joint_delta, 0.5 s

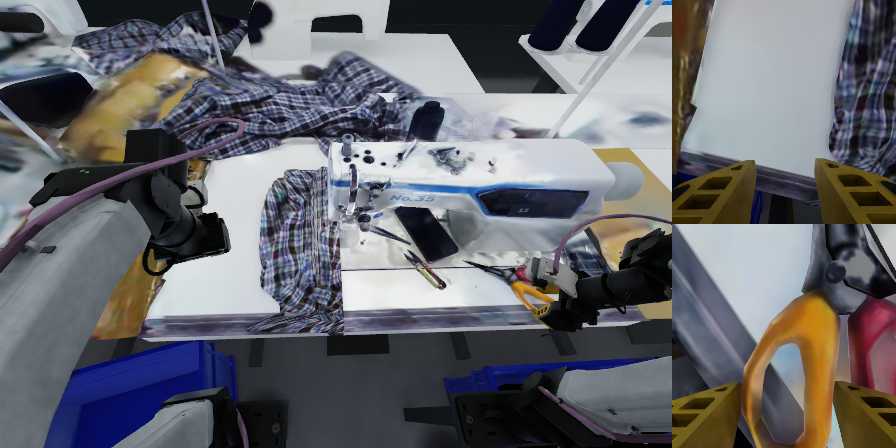R joints -46 94 48 -50 -18 -105, 196 -383 15, 16 28 -95, 85 -53 0, 56. L joints 6 73 61 -59 -3 -8, 268 289 150, 32 9 -94, 26 -97 -1, 37. Camera 17 78 577, 57 -4 -82, -4 -100 3

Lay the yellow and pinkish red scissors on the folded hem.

R501455560391509502492 L500500500499500499501
